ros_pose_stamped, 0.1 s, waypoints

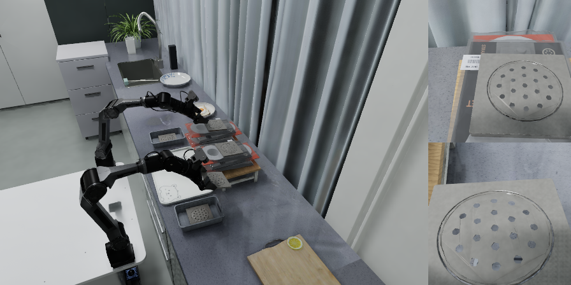R 383 -276 184, 73 -2 -68, -1 -100 3, 100. L 508 123 231, 83 -1 -55, -1 -100 1, 103. Camera 84 -1063 977, 31 75 -59, 92 -38 0
right_pose: {position: {x: 0.3832, y: -0.2762, z: 0.1844}, orientation: {x: 0.918, y: 0.002, z: 0.397, w: 0.013}}
right_gripper: {position: 0.0999}
left_pose: {position: {x: 0.5080, y: 0.1227, z: 0.2312}, orientation: {x: 0.881, y: -0.002, z: 0.473, w: 0.006}}
left_gripper: {position: 0.1031}

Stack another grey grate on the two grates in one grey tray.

right_pose: {position: {x: 0.3617, y: -0.2889, z: 0.1494}, orientation: {x: 0.918, y: -0.003, z: 0.397, w: 0.001}}
right_gripper: {position: 0.0862}
left_pose: {position: {x: 0.5043, y: 0.1242, z: 0.2512}, orientation: {x: 0.868, y: -0.010, z: 0.496, w: 0.000}}
left_gripper: {position: 0.1042}
